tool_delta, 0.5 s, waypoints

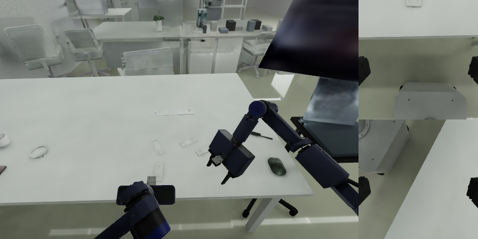R 138 576 369, -36 91 -20, -48 0 88, 82. L -90 568 273, -1 91 41, 100 0 1, 82. Base. Camera 742, 0 64 76, 100 1 0

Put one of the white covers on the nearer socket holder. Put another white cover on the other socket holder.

R500500500500500500499 L500500500500500500500 B524503500
